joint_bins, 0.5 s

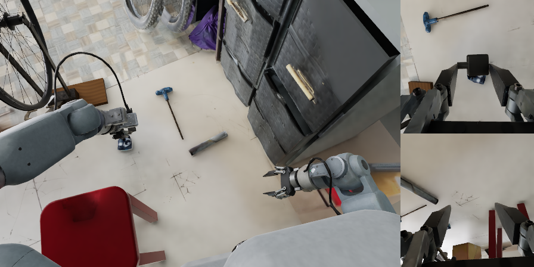R joints -91 61 40 122 154 23 79, 256 -183 242, 16 52 -84, -96 29 -1, 59. L joints -47 -45 116 -90 -46 11 24, 552 242 296, 30 -24 -92, -95 -1 -31, 40. Camera 114 81 1194, 37 -8 -93, -21 -98 0

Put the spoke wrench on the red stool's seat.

128 128 128 128 128 128 128 150 103 151 145 120 155 92 163 0
